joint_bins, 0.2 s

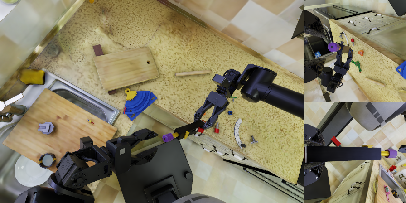R joints -76 -66 106 -87 -62 4 89, 277 -215 138, -54 77 -33, 75 27 -60, 32. L joints -48 69 -52 -135 -144 -12 49, 302 11 274, -10 -85 -51, 88 -32 36, 45. Camera 363 79 799, 13 -20 -97, -36 -92 14

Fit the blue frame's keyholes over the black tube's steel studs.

117 135 130 121 138 153 129 0 131 130 127 124 126 124 117 156
